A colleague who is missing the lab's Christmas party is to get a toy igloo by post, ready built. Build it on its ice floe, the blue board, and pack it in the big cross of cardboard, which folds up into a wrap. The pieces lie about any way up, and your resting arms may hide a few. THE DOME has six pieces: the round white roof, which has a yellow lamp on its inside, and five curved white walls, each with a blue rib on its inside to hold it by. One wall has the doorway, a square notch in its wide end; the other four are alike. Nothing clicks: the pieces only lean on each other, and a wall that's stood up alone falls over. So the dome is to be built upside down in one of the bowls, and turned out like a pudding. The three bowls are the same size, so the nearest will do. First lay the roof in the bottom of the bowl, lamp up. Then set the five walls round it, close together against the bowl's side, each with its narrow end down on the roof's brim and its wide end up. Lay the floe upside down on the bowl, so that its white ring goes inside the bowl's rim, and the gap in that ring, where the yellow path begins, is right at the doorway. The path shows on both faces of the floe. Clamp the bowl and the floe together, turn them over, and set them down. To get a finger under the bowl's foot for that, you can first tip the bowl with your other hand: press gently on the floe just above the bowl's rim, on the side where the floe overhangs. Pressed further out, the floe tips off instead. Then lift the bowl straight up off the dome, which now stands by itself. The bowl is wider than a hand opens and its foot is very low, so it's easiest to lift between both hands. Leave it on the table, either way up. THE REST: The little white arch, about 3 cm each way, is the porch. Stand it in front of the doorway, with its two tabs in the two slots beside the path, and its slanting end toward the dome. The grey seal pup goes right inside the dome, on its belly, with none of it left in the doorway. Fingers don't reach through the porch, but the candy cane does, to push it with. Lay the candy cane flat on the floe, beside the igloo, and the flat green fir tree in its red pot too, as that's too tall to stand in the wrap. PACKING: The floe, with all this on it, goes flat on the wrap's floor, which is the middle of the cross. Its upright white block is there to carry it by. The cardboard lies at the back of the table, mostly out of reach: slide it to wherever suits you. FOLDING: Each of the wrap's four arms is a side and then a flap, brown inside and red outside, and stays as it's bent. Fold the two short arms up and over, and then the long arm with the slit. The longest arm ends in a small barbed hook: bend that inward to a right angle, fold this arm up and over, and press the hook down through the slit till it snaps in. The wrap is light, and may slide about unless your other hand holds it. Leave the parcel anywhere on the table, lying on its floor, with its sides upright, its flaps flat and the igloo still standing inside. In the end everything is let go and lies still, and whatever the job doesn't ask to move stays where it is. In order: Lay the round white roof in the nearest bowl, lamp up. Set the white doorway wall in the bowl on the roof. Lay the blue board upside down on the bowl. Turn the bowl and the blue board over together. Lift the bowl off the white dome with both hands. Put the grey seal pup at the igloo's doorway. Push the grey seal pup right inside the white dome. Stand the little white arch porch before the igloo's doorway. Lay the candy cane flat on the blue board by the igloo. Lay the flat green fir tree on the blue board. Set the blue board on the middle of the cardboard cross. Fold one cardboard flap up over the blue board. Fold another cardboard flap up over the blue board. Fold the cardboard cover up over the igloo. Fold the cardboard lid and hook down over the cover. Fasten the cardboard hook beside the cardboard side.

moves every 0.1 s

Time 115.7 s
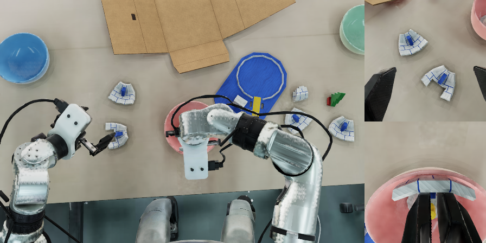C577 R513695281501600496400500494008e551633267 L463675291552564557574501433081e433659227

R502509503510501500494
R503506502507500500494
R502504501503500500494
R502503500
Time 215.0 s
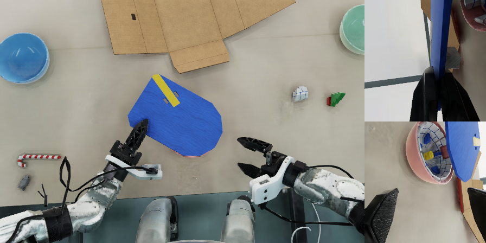C577 R536682275424548544488424563072e589628228 L487676291549511586487599494004e432647232

R501502499
R501502499
R501502498
R501502499
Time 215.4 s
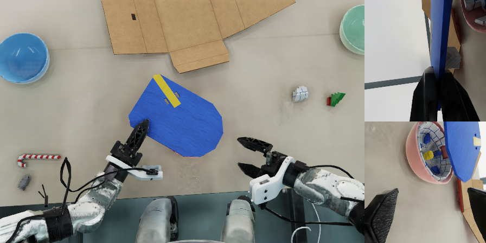C577 R536682275424548544488424563072e589628228 L487676291550510586487599495004e432648232

R501502499
R501502499
R501502498
R501502499
R501502499
R501502499
R501502499
R501502499
R501502499
hold
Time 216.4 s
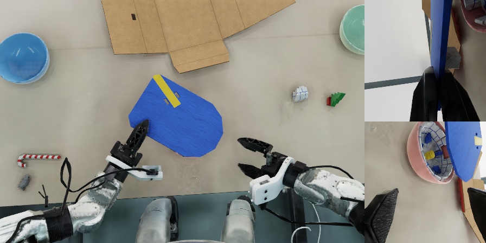C577 R536682275424548543488424564072e589628228 L487676291550510586487599496004e432648232

hold
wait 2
L500508500
L500516499500499499497
L500521499
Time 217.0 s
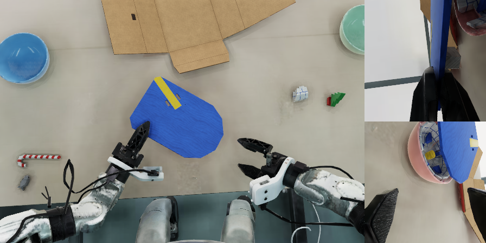C577 R536682275424548543488424564072e589628228 L488680291550510586488599495004e433650232

L499520500
L498512501
L499508501
L500506500
